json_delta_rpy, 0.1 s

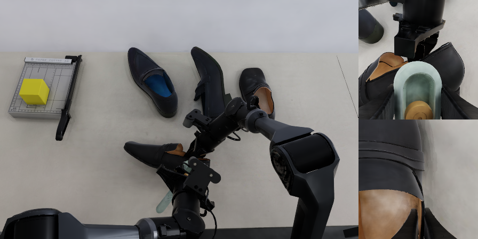R 290 -65 49, -28 61 -74, 66 -44 -61, 5. L 213 -54 131, 71 -12 -70, -51 -78 -38, 42. Camera -11 3 859, 47 -5 -88, -4 -100 4

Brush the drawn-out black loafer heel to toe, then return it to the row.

{"right": {"grip": 0.00}, "left": {"position": {"x": -1.7, "y": -10.3, "z": -6.8}, "rotation": {"roll": 1.5, "pitch": -0.9, "yaw": -0.1}, "grip": 0.00}}
